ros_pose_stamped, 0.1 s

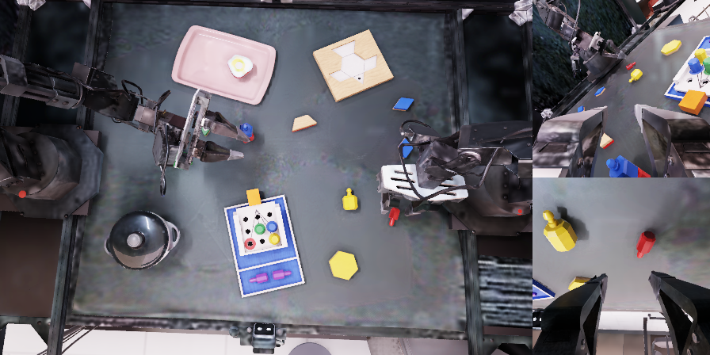R -60 -252 68, -32 10 -94, -8 -99 -8, 40. L 46 58 115, -27 -94 -21, -72 34 -60, 29. Camera -104 4 708, 15 1 -99, 4 -100 0
right_pose: {position: {x: -0.0596, y: -0.2516, z: 0.0679}, orientation: {x: -0.985, y: 0.031, z: 0.164, w: 0.046}}
right_gripper: {position: 0.0403}
left_pose: {position: {x: 0.0463, y: 0.0579, z: 0.1149}, orientation: {x: 0.240, y: -0.738, z: 0.522, w: 0.354}}
left_gripper: {position: 0.0286}

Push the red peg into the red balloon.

right_pose: {position: {x: -0.0552, y: -0.2618, z: 0.0590}, orientation: {x: -0.982, y: 0.077, z: 0.169, w: 0.032}}
right_gripper: {position: 0.0406}
left_pose: {position: {x: 0.0463, y: 0.0578, z: 0.1149}, orientation: {x: 0.240, y: -0.738, z: 0.522, w: 0.354}}
left_gripper: {position: 0.0293}
